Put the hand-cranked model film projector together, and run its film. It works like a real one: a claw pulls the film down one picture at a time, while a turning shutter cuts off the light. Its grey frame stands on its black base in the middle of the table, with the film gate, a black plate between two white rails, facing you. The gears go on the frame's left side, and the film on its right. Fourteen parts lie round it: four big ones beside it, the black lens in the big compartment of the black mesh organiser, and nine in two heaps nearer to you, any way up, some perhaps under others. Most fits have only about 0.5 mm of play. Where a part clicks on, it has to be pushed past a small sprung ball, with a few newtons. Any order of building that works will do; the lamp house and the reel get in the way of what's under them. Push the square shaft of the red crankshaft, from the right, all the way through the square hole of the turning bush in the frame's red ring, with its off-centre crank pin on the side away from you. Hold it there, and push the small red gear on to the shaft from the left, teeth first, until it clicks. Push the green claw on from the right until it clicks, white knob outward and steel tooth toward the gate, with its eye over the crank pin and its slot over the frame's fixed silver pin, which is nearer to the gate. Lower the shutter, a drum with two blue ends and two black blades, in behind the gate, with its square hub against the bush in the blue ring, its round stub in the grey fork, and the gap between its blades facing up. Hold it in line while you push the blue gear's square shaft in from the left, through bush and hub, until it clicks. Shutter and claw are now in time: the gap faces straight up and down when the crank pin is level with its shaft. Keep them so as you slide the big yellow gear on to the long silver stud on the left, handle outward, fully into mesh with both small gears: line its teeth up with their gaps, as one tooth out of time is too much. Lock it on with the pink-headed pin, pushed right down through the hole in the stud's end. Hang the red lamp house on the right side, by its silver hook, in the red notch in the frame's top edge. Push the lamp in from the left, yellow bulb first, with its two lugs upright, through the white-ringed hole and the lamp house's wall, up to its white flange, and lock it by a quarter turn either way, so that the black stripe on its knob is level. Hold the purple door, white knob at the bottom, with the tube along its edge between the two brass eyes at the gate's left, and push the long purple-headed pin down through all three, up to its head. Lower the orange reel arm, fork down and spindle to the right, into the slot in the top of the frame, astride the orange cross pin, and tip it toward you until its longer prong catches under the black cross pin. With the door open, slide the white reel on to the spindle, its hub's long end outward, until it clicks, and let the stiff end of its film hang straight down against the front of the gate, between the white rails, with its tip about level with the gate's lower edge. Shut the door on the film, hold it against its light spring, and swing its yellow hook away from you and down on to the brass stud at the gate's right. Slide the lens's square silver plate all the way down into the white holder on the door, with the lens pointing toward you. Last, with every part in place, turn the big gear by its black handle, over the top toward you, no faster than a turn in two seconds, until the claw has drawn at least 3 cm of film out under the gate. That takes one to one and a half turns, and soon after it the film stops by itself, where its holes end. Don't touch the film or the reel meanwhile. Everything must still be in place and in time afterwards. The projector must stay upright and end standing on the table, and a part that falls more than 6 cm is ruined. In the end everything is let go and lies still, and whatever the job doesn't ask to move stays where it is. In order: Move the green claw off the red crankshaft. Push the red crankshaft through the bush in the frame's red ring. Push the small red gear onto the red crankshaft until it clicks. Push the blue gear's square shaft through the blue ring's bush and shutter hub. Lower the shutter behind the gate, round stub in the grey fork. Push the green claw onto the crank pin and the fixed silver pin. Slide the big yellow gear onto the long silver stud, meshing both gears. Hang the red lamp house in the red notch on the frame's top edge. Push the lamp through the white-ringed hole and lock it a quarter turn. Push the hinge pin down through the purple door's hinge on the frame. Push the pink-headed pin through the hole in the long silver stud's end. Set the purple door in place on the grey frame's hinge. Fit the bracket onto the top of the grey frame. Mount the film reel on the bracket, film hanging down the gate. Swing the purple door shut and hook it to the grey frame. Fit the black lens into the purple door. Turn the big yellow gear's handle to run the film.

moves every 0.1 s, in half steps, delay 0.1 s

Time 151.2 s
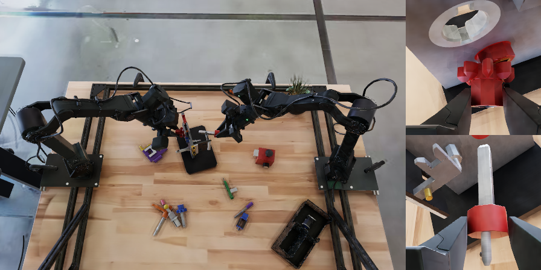C566 R513738354426561474506545589028 L478740357561579495493499400020

R508502500514500499490
R510500498514500499490
R508500500514502499490
R507500498510500498490
